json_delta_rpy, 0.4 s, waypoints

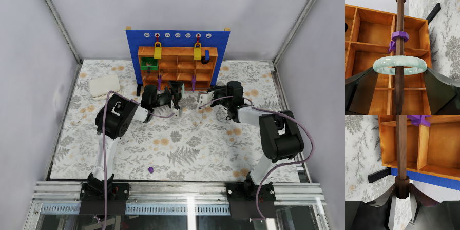R 465 -180 115, 74 49 -46, 52 0 85, 21. L 465 -22 112, 36 -93 -9, -24 0 -97, 72. Camera -176 25 981, 50 0 -87, 0 -100 0

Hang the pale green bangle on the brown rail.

{"right": {"position": {"x": -0.1, "y": 0.1, "z": -0.1}, "rotation": {"roll": 0.0, "pitch": 0.0, "yaw": 0.1}, "grip": 0.10}, "left": {"position": {"x": 1.3, "y": -6.9, "z": -13.5}, "rotation": {"roll": -0.1, "pitch": 0.3, "yaw": -0.7}, "grip": 0.66}}
